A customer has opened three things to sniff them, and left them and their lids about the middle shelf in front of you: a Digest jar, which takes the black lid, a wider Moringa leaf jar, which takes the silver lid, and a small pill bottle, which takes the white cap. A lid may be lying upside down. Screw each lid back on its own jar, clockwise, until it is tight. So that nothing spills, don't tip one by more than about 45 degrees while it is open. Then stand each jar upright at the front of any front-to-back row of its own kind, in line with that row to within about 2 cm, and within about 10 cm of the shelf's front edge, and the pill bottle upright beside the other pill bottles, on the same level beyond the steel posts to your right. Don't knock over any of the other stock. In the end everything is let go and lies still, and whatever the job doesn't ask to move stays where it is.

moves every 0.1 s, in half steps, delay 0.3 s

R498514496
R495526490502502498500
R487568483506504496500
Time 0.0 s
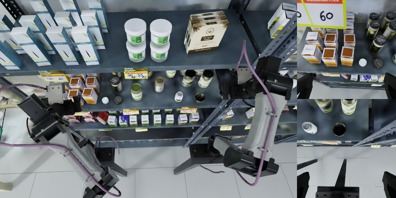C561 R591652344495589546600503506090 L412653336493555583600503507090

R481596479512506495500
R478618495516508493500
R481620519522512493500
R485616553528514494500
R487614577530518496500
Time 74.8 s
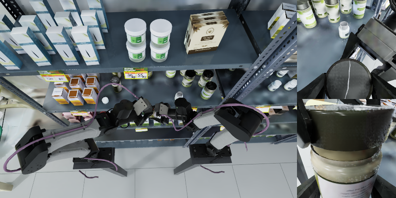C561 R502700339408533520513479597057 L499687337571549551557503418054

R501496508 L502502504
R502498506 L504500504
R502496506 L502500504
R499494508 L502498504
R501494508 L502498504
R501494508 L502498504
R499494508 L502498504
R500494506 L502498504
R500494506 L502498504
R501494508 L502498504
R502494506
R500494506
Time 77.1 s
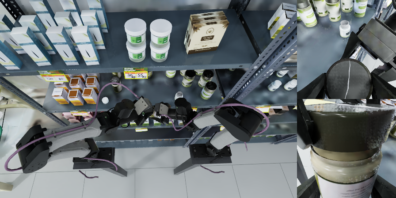C561 R503700339408534521515479597057 L499687338570551551557504418055

R502504500 L488498493500500498513
R502504498 L483496489
R502506498 L475480484500502502496
R502506498 L471468480498502506500
R502506498 L479466485490508533500
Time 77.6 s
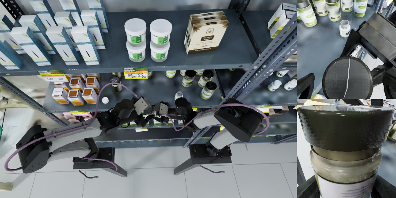C561 R502699340408532522515477596057 L499687338570551551557504418086

R502506498 L489464491482514555500
R502508498 L494482496473522578500
R502506498 L485522489464528596500
R502506498 L469552480460528594500
R502506498 L458560471461526582500
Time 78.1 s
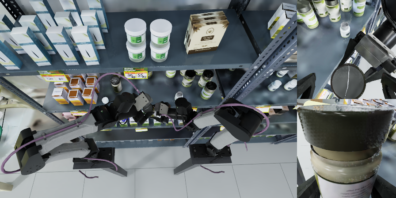C561 R502699340408531522515477596057 L499676338565560547554508416083

R500504496 L452554467470518556500
R498502496 L456542469480512537500
R498502496 L463524476489506519500
R498504496 L477510487493502510500
R498504496 L485506491496502506500
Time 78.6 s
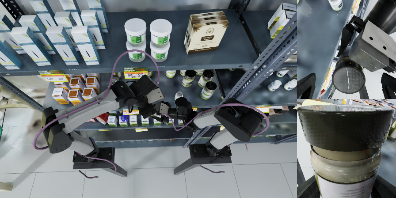C561 R503699340408532523516477596057 L500678338536589527536513408083

R498504494 L488504493
R500504496 L490502495
R500504496 L492502496
R500506496 L492502496
R500504496 L492502496
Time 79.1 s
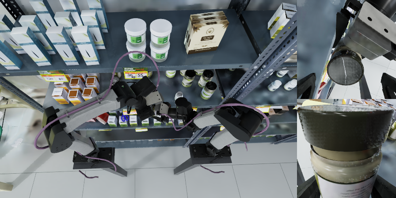C561 R503699340408532523516477596057 L497680336532592524534512407083

R500504496 L492502497
R500504496 L492502497
R500506496 L492502497
R500504496 L492502496
R500504496 L492502496
R500504496 L494500498
R500506496 L494500498
R500506496 L494500498
R500506496 L494500498
R500506496 L494500498
R500506496 L494500498
R500506496 L494500498
R500504496 L494500498
R500504496 L496500500
R500506496
R500504496
R500504496
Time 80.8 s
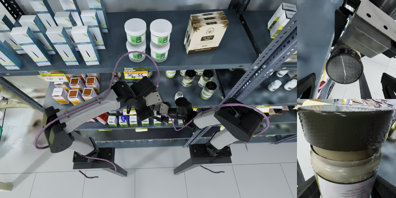C561 R503699340408532523516477596057 L497680336531592523533512406083

R500504496 L498504504
R500504498 L500508504498498502500
R500506498 L506520506496498508500
R500506498 L509534511493498512500
R502506498 L509536513493498512500
R500506498 L505530510495498512500
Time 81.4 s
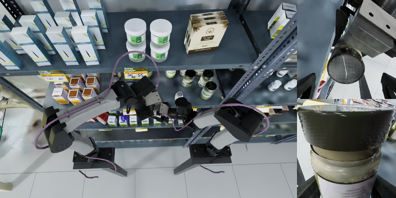C561 R502699340408532523516477596057 L496680336531593522533511406083

R500504498 L502514506498498506500
R500504498 L502506506
R500506498 L498504504
R502506498 L498504504
R502504498 L498504504
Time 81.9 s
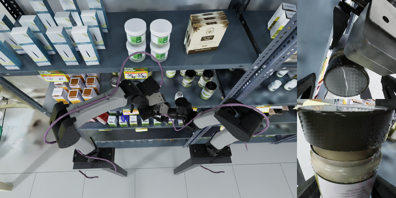C561 R502699340408532523516477596057 L498685337525595519533510406083

R500504498 L498504502
R500504498 L498504502
R500504498 L500504502
R502506498 L498504502
R502506498 L498504502
R500506498 L500504502
R500504498 L500504502
R502504498 L498504502
R502504498 L498504502
R502506498 L498504502
R502506498 L498504502
R502504498 L498504502
R502506498 L500504502
R502506498 L500504502
R502506498
R502504498
R502506498
R502504498
R502504498
R502506498
R502504498 L500500500502500500460
R502504498 L500500500502500500460
R502504498 L500500500502500500476
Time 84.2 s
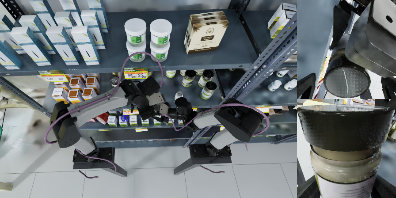C561 R502699340408532522515477596057 L498685337525595518533510406083

L500500498500500500487
L502500498500500500487
L502500498500500500487
hold
hold
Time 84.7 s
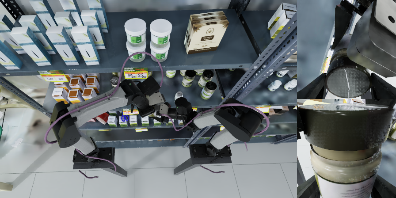C561 R503699340408532522515477596057 L498685338524595519533510406054

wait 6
R496486504506500506490 L492508503
R492468507513500513490 L486516507
R492468507513500513490 L488516505502508502490
R492470507511500511490 L488514503504516502490
R492468505511500513490 L488514501511546509490
R492468505511498513490 L488514499519574515490
R490468503511498513490 L486514499527594520490
R490468503511498513490 L486514499529604522490
R490468503511498513490 L486512499531610524490
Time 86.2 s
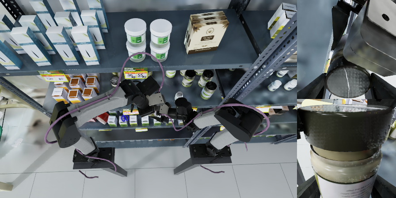C561 R503699340408532523516477596057 L498686338525595519523513404054

R490468503511498513490 L486512499531612524490
R490468503511498513490 L486512499532614526490
R490468503511498513490 L486512499532614526490
R490468503511498513490 L486512499532614526490
R490470501511496511490 L486512499532616526490
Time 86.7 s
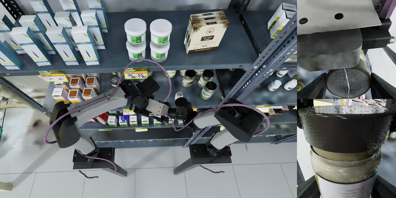C561 R503699340408532524517477596057 L498686339527594519462529412054

R492474501509496509490 L484514497530614526490
R494480500507496508490 L486514497530616526490
R494482500508496506490 L488516495523588521490
R492482497508496506490 L490516495515558515490
R492482497508496506490 L490518495507532510490
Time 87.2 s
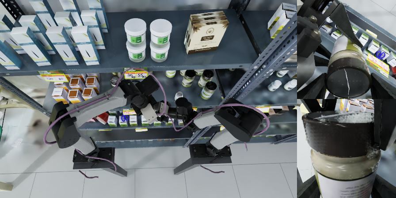C561 R503697341408530525518476595057 L499685340528594519415534460054

R492484497508496506490 L490518493503518508490
R492486497506496504490 L490518493502512506490
R492486497506496504490 L488518495500508506490
R494488498506496504490 L488520495500506506490
R494488498506496504490 L488520493498504506490
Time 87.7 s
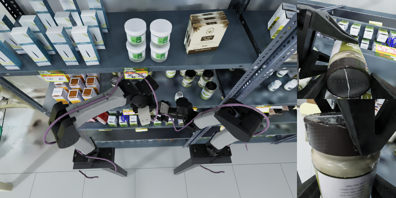C561 R503697341408528525518476595057 L499684341529594519406531488054

R494488498506496504490 L488520493498504506490
R492488497506496504490 L488520493498504506490
R494488498506496504490 L488520493498504506490
R494488498506496504490 L488520493498504506490
R494488498506496504490 L488520493498504506490
R492488497506496504490 L488518493498504506490
R492486497508496504490 L488516493498502506490
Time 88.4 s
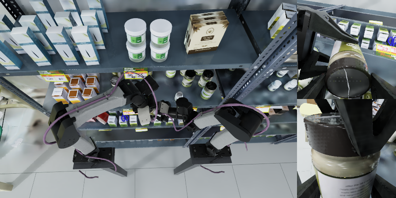C561 R503697341407528525519476595057 L499684341529594519405531490054

R492484497508496504490 L488516493498502506490
R492484497508496504490 L488516493498502506490
R496502494500496498490 L488514493498502506514
R501518490495496492490 L488514493498500506510
R501518490495496492490 L490514493496500506531
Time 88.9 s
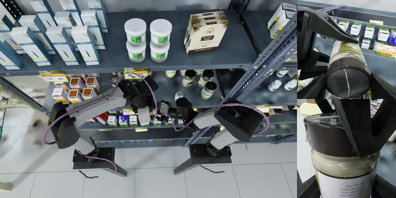C561 R503697341408529525518476595057 L499685341529594519405531491054

R500514494498498494490 L498510498498498502523
R500508498 L508506501498498498514
R498504500 L520502501499500492500
R498504500 L520502499499500492500
R498504500 L520500499499500492500
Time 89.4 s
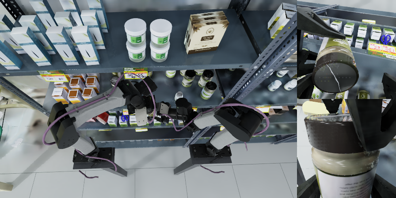C561 R503699340408531523516478596057 L495686340523596519404525491086

R498504500 L520502499499500492500
R498504500 L520502499499500492500
R498504500 L520500499499500492500
R500504500 L522500499499500490500
R500504502 L522500497499500490500
R500504502 L522500497499500490500
R500504502 L522500497499500490500
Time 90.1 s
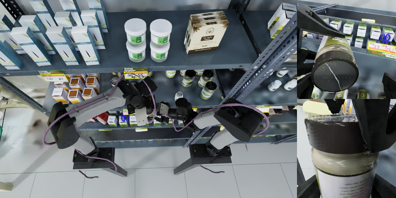C561 R503699340408531523516477596057 L495686341522596519403524491086

R500504502 L522498497499500490500
L522498497499500490500
L522498497499500490500
L522498497499502490500
L522494497499502490480
L520492497499502490480
R502502506 L512486493497500492488
R503502510 L503480486494500496500
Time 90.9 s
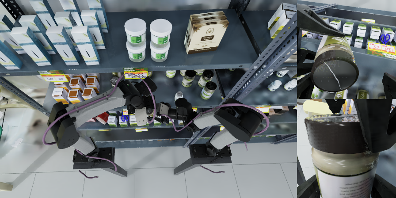C561 R503699339408532522515477596057 L495687341523595520404525491082

R503502508 L497468482491484491500
R503504508 L493454480485468487500
R505504508 L493454480476430474505
R506504506 L495454480466398466505
R506504506 L495462482459374457507
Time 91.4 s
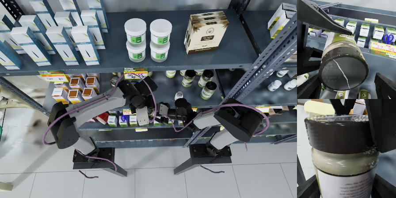C561 R502699339408531521514477596057 L496686341525595520405527488067

R506504506 L495472484453362455505
R505504508 L497482484449356453500
R505504508 L501486490445354450500
R506504506 L504486494445352448500
R506504506 L508486499443352448500
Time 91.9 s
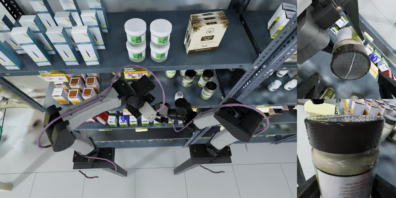C561 R502699339408531521514477596057 L495682339529593521437535431075

R506504506 L510484499451372453500
R506506506 L510484501459392457500
R506504506 L508482501472428468500
R506504506 L506480502483458477500
R505504508 L506478502493478484500
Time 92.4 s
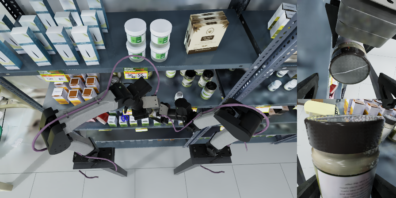C561 R502699339408531521514477596057 L494684337533592521519515403075

R506504506 L504478502497488488500
R506504506 L502480500499494490500
R506504506 L502480500501496492500
R506504506 L502480500501498492500
R506504506 L502480500501498492500
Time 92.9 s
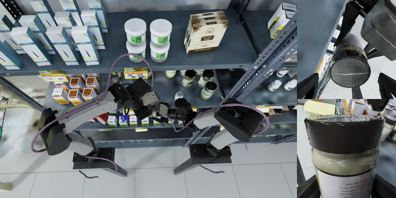C561 R502699339408531521514477596057 L495684336535591521542504409075

R506504506 L502480500501498492500
R504504506 L502480500501498492500
R504504504 L502480500501498492500
R504504502 L502480500503498492500
R502504502 L502480500503498492500
R504504502 L502480500503498492500
R504504502 L500480500503500492500
R502504502 L502480500503500492500
R502504502 L502480500503500492500
R502504502 L500480500503500492500
R502504502 L500480500503500492500
R502504502 L502480500503500492500
R502504502 L502480500503500492500
R502504502 L500480500503500492500
R502504502 L500480500503500492500
R502504502 L500480500503500492500
R502504500 L500480500503500492500
L502484500500500494500
R502504500 L502490500
R502504500 L506504502498500500500
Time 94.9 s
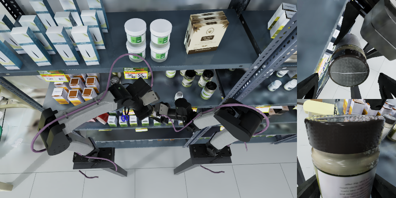C561 R502699339408532522515476596057 L495684336535591521543503410075

L508516503496500504500
L510524505496500508500
L512534505493500510500
L512530503494500508500
L510520505496500506500
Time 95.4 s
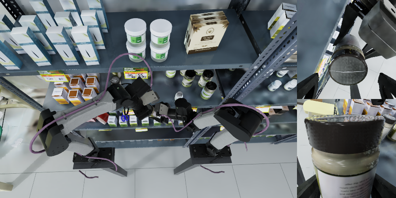C561 R502699339408532522515476596057 L495684336536591520543503410075

L508510504
L508504504
L508502503
L508502503
L508502503
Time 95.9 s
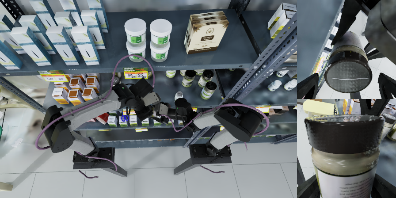C561 R502699339408532522515477596057 L495688337532593518543502410075

L508500504
L508502504
L506502504
L508500503
L508500503
L508500503
L508500504
L508502504
L506500502
L506496502
L506496502
L506496502
L506496502
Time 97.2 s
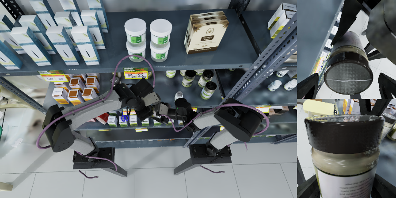C561 R502699339408532522515477596057 L496688337532593517543502410075

L506496502
L506498502
hold
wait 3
L500500500500500500465
L500500498500500500465
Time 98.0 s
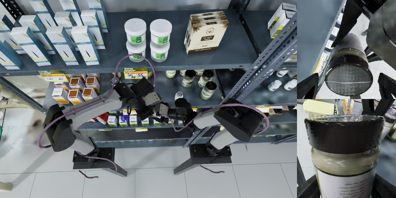C561 R502699339408532522515477596057 L496688337532593517544502410075

L500500500500500500480
L500500500502500500487
L500500500502500500487
L500500500502500500487
hold
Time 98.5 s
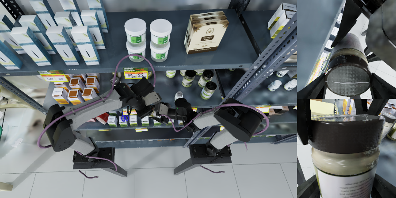C561 R502699339408532522515477596057 L496688337532593517544502410054

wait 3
R498494500 L500500498
R498490502502500504490
R498490502 L500500498502506502490
R496490502 L500500498504514502490
R496490502 L500500498514542507490
R496490502 L500500498523566512490
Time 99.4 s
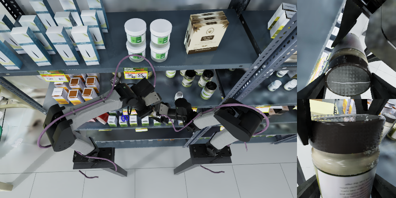C561 R502699339408532522515477596057 L496688337532593518544502410054

R496490502 L500500498531586514490
R498490502 L500500498533594516490
R498490502 L500500498535600518490
R498490502 L500500498535602518490
R498490502 L500500498535602518490
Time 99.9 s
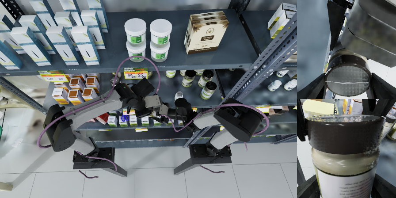C561 R502699339408532522515477596057 L496688338532593519517514402054

R498490502 L500500496535602518490
R498490504 L500500496535604518490
R498490502 L500500496535604518490
R498490502 L500500494535606518490
R498492502 L501502492535608520490
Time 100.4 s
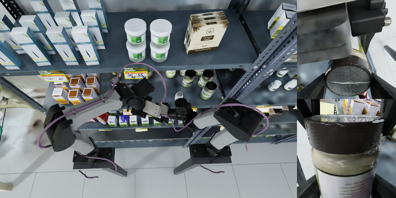C561 R502699339408532522515478596057 L497688339533592519460532414054

R498492500 L499502490537612522490
R496494498 L499504490537614522490
R500500500500500500490 L500500500500500500490
R500500500500500500490 L500500500500500500490
L496502496496494500490
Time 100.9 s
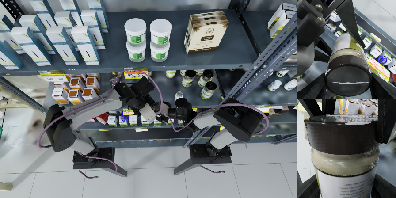C561 R503698342409531528520474594057 L498686342535591522424542450054

hold
hold
R502506502 L496494498498498500514
R506512504 L494488498498498500509
R508516504 L486472493498498500515
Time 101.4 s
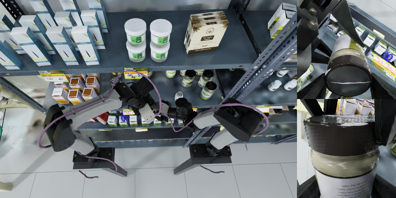C561 R503698342409530529521473594057 L498686342535591523421542455054

R510518503 L479454489498500500507
R508514499 L473444484498500500507
R506512498 L469440482
R502508502502506500490 L469456482496498502500
R500508504500516500490 L471474482494494502500
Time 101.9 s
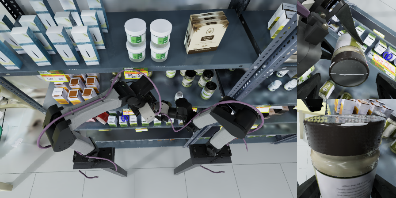C561 R504700344410531530522473594057 L498683342536590523421543455071

R497510518500542500490 L455490483489468491500
R494516528500566502490 L439494482485444481500
R497518544501590508490 L415506483478408465500
R508514563503608514490 L404516490473382452500
R513498581510620527490 L402522498468366440500
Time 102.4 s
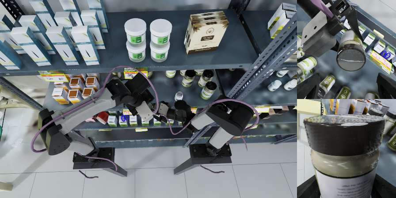C561 R502702344412531537530474592057 L494676340537589525426545450072

R512480589518626537490 L408522502466360432500
R519476583521626545490 L412520504467360424500
R529482574521624549490 L414520505467362420500
R538490569521614547490 L413520507467366416500
R544498563521604543490 L416518505469372414500
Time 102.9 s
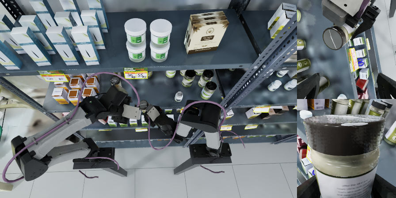C561 R496709350443526578574475562057 L474681335540583540493546412072

R548508569516578529490 L433516506475398426500
R545514575511556517490 L452512505480422441500
R543520581506536506490 L478506507486454461500
R535524580504522500490 L494506504491476477500
R520530557500512496490 L502502502497490488500
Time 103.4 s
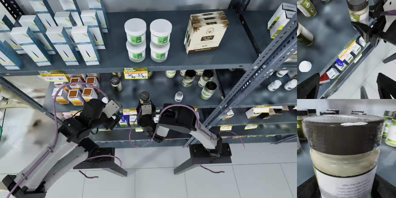C561 R495709363491506599599497510057 L456686333539570560574516434072

R508534537499504492490 L502500502499496492500
R499530520499500490490
R495524510499498490490
R496518506499498490490
R498516502497498490490
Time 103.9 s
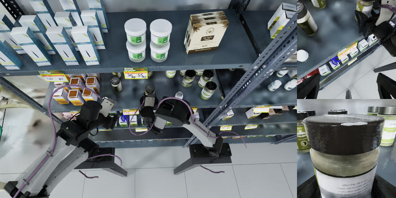C561 R501713377505503600600502495057 L455686333538569562584504445072

R498514502497498490490
R500516502497500488490
R500516502497500488490
R502516500497500488490
R502516500497500488490
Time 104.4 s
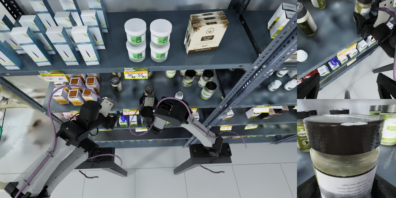C561 R500714377503502600600503497057 L455686333538568562584502446072

R502516500497500488490
R502516500497500488490
R502516500497500488490
R502516500495502488490
R502516500495502488490
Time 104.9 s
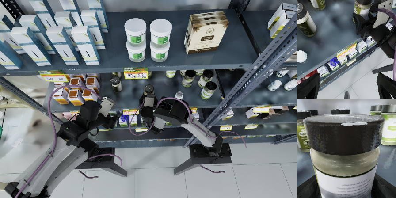C561 R500714377503502600600504497057 L455686333539568562584502446072

R502516500495502488490
R502516500495502486490
R502516500495502488490
R502516500495502488490
R502516500495502486490
R502516500495502488490
R502516500495502488490
R502516500495502488490
R502516500495502486490
R502516500495502488490
R504516500495502488490
R504516500497500488490
R504516500497500488490
R504516500497500488518
R504514500497500488518
R504516500497500488514
R504516500495500488500
